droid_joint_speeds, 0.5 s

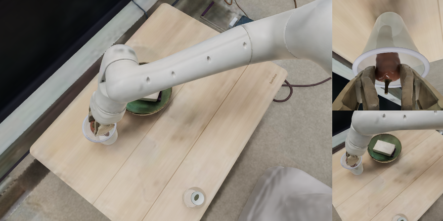R joints 2 63 68 51 -52 61 -191, 750 179 119, 26 43 -86, -85 52 0, 36. Camera 458 231 819, 19 -29 -94, -83 -56 0

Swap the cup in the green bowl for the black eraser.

[0.00, 0.00, 0.00, 0.00, 0.00, 0.00, 0.00, 0.73]
